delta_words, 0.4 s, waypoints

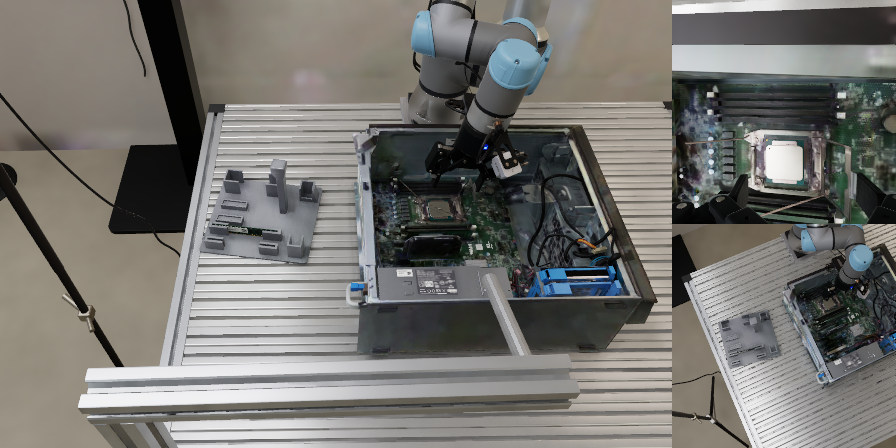R 239 857 807, -17 99 -1, 99 17 4, 88. Camera 954, 0 77 64, 100 0 0

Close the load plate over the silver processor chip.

R left 30 up 5 tipaway 0
